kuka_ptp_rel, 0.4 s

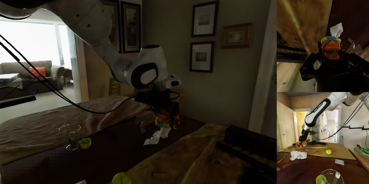R joints 3 37 -3 -98 8 156 -12, 761 -6 158, 35 2 -93, -12 99 -3, 68. Camera 202 -444 480, 64 72 -27, 75 -66 1

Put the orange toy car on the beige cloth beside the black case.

PTP_REL {A1 -4.85, A2 14.06, A3 0.85, A4 21.64, A5 -0.01, A6 -8.29, A7 -3.36}
GRIP(39.9)
